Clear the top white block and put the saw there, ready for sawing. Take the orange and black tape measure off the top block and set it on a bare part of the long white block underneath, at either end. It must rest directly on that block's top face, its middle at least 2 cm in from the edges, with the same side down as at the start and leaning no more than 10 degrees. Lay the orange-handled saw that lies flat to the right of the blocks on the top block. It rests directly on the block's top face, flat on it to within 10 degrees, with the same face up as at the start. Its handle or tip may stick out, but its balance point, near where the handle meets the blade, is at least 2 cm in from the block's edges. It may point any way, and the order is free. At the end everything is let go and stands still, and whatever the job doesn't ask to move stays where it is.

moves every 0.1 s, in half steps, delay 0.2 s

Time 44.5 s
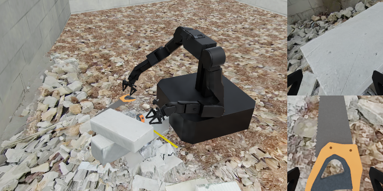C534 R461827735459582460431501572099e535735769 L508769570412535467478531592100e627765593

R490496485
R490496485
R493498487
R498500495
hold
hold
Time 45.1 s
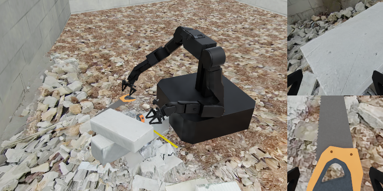C534 R460826733459582460431501572099e534736768 L508769570412535467478531592100e627765593

hold
R489508491503506499500
R477514480505512498500
R462524458507518495500
R457528450506520494500
R458526456505520496500
R479516481505512496500
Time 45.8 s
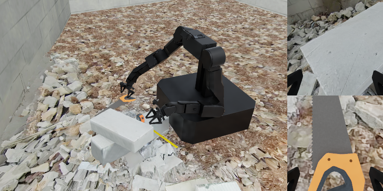C534 R455830729457584468438499578099e531739763 L508769570412535467478531592100e627765593

R490520494503508495500
R488524500504508498500
R485524489504508498500
R489520482
R492516491501504498500
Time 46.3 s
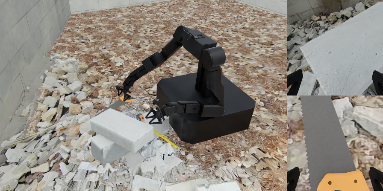C534 R449835724457586474446497584099e525742752 L508769570412535467478531592100e627765593

R495514502
R497514501
R497516498
R495516497
R497514498
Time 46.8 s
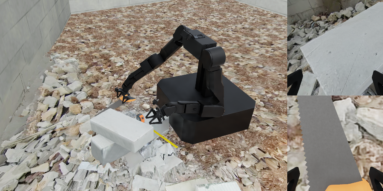C534 R446838721456587476447497585099e521742746 L508769570412535467478531592100e627765593

R501510503
R503506506
R502502504
hold
hold
